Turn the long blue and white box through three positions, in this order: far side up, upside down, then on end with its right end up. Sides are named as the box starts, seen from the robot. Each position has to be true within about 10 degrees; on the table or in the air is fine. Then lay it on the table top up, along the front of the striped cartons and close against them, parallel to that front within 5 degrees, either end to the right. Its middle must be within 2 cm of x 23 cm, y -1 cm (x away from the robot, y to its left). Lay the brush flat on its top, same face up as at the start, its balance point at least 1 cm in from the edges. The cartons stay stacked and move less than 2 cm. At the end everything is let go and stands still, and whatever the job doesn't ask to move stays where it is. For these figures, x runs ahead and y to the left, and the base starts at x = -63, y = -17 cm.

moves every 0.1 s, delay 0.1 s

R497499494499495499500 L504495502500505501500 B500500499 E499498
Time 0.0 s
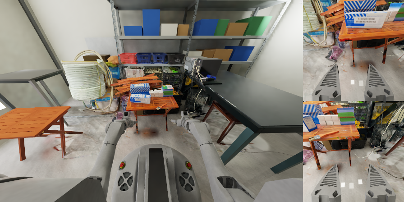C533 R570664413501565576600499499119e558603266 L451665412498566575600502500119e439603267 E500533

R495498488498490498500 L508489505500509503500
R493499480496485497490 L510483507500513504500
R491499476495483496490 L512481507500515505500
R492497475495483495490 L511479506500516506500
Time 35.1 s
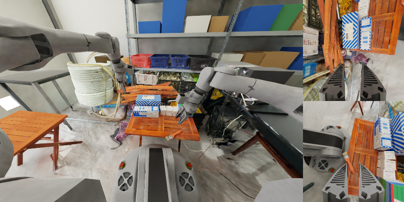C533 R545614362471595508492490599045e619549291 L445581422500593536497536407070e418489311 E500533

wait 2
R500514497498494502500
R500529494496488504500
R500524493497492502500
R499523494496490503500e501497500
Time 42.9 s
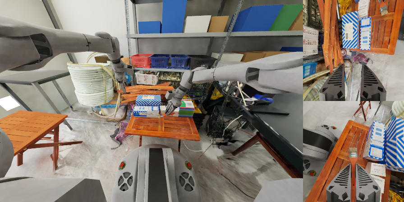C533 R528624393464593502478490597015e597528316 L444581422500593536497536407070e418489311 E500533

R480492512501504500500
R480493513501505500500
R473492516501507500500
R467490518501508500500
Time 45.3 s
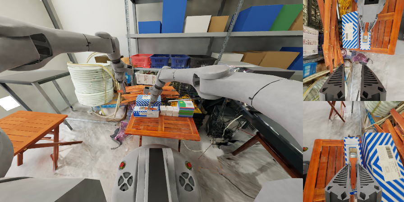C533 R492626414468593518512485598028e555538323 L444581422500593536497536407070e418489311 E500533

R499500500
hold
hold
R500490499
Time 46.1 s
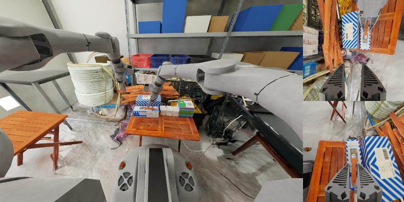C533 R492616412468593518511485598028e561531324 L444581422500593536497536407070e418489311 E500533

R511450490
R513450488
R514452488
R509470494
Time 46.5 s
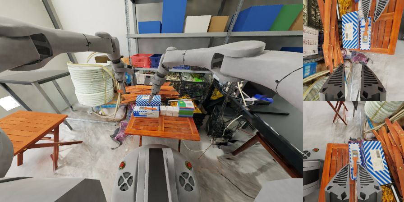C533 R496596406468593518511485598028e570520324 L444581422500593536497536407070e418489311 E500533

R504488499
R501498499
hold
hold
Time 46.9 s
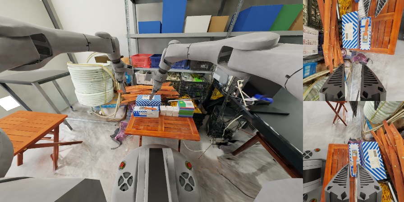C533 R497595406468593518511484598028e572517324 L444581422500593536497536407070e418489311 E500533

hold
hold
hold
hold
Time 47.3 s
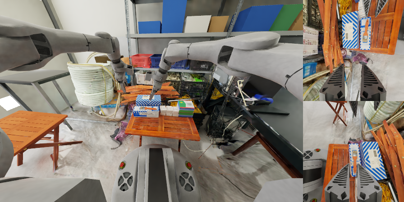C533 R497595406468593518512485598028e572517324 L444581422500593536497536407070e418489311 E500533

hold
hold
hold
hold
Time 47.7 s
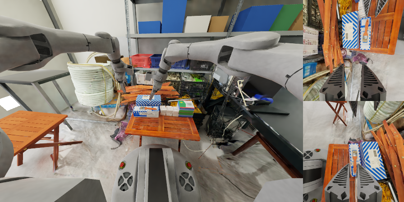C533 R497595406468593518512485598028e572517324 L444581422500593536497536407070e418489311 E500533

hold
hold
hold
hold
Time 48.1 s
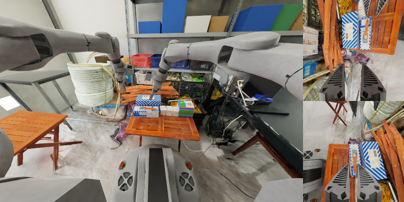C533 R497595406468593518512485598028e572517324 L444581422500593536497536407070e418489311 E500533

done
